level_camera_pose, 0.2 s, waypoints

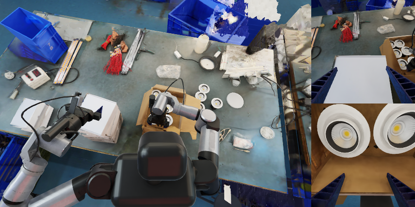R 34 1104 285, -4 98 -17, 98 0 -20, 85. L -310 759 314, 21 57 80, 96 5 -29, 103. Camera 1213, 2 92 39, 100 -2 0
R509776321496598483598500480085 L422690329521557580596505471103

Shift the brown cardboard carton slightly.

R508776319496598481598500480086
